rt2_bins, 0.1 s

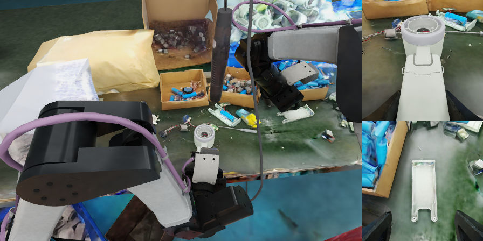R 444 -239 86, 25 -61 -75, -93 -36 -2, 61. L 244 -1 25, 94 0 -35, 0 -100 -2, 38. Camera -81 4 569, 66 10 -75, 9 -99 -4

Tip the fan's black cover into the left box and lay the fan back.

0 130 123 121 128 128 128 78 128 127 128 126 128 128 110
